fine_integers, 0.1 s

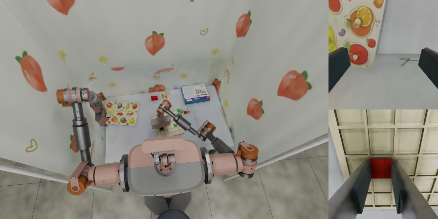R 386 5 23, 0 1 -100, 19 -98 0, 22. L 455 419 105, 1 -2 -100, -100 -4 -1, 78. Camera -141 5 1346, 46 -2 -89, -8 -100 -2
38619,523,2347,-31234,-2919,-76,2242,45490,41879,10461,22610,-21727,368,7800

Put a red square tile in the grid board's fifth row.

38488,411,1977,-31250,-2900,-141,2016,45496,41878,10467,22604,-21722,354,7800
